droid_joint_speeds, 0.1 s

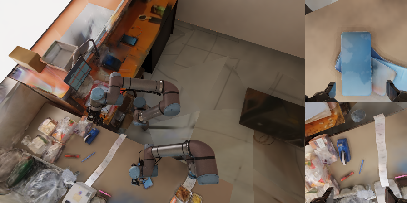R joints 44 -125 109 -95 -70 -41, 381 -375 466, 49 -1 -87, 0 100 0, 88. L joints 46 -85 120 -123 -89 -40, 416 92 137, -1 4 -100, 7 100 4, 88. Camera 296 129 1608, -26 -24 -93, -68 73 0

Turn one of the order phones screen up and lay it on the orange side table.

[0.00, 0.00, 0.00, 0.00, 0.00, 0.00, 0.00, 0.00, 0.00, 0.00, 0.00, 0.00, 0.00, 0.00]
